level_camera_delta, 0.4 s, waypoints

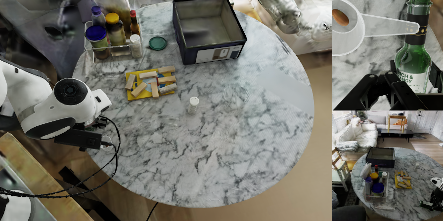R -285 748 318, -21 97 15, -97 -22 9, 47. Camera 774, 1 89 46, 100 -1 0

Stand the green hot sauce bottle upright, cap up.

R476485500500500500460
